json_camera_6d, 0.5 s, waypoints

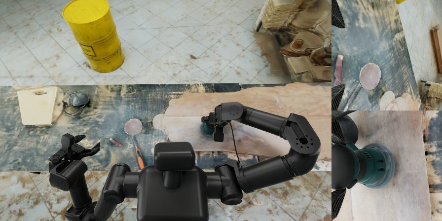R 281 71 1096, 6 20 98, -99 -8 8, 76. L -405 158 1022, 34 -35 87, 91 36 -21, 95. Camera 1153, -3 -49 -87
{"right": {"position": [0.281, 0.071, 1.096], "rotation": [-0.091, 0.977, -0.193, -0.994, -0.077, 0.077], "gripper": 0.076}, "left": {"position": [-0.405, 0.158, 1.022], "rotation": [0.242, -0.866, -0.437, 0.909, 0.360, -0.209], "gripper": 0.095}}

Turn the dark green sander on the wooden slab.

{"right": {"position": [0.272, 0.073, 1.120], "rotation": [-0.018, 0.985, -0.174, -0.999, -0.011, 0.039], "gripper": 0.043}, "left": {"position": [-0.405, 0.158, 1.022], "rotation": [0.242, -0.866, -0.437, 0.909, 0.360, -0.209], "gripper": 0.095}}
